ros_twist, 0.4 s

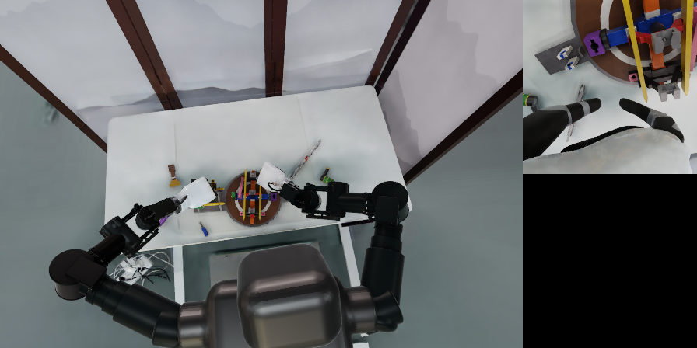R 435 -27 135, 22 -14 -97, 40 92 -5, 18, tips -29 133 182, -35 168 191, -34 130 137, -57 133 135, -75 133 133. L 373 183 174, -1 -15 -99, 29 -95 14, 20, tips 46 131 180, 53 167 189, 48 129 136, 70 130 131, 89 132 128. Camera 40 19 1244, 36 -2 -93, -8 -100 -2

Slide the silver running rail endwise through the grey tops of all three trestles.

right_twist: {linear: {x: 0.032, y: -0.050, z: -0.013}, angular: {x: -0.04, y: -0.07, z: -0.11}}
right_gripper: {position: 0.017}
right_thumb: {thumb_x: 0.000, thumb_y: 0.000, thumb_z: 0.000}
right_index: {index_x: 0.000, index_y: 0.000, index_z: 0.000}
right_middle: {middle_x: 0.000, middle_y: 0.000, middle_z: 0.000}
right_ring: {ring_x: 0.000, ring_y: 0.000, ring_z: 0.000}
right_little: {little_x: 0.000, little_y: 0.000, little_z: 0.000}
left_twist: {linear: {x: 0.000, y: 0.000, z: 0.000}, angular: {x: 0.00, y: 0.00, z: 0.00}}
left_gripper: {position: 0.023}
left_thumb: {thumb_x: 0.000, thumb_y: 0.000, thumb_z: 0.000}
left_index: {index_x: 0.000, index_y: 0.000, index_z: 0.000}
left_middle: {middle_x: 0.000, middle_y: 0.000, middle_z: 0.000}
left_ring: {ring_x: 0.000, ring_y: 0.000, ring_z: 0.000}
left_little: {little_x: 0.000, little_y: 0.000, little_z: 0.000}
